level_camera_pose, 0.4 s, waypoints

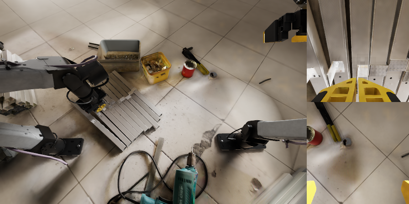R 422 248 368, -3 87 49, 100 1 5, 94. L -239 497 234, 3 100 2, 66 -3 75, 0. Camera 559, 1 88 47, 100 -1 0
R606562342497587549600501505094 L440624308503600502566497575000

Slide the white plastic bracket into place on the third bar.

L440626308500600499566501575000
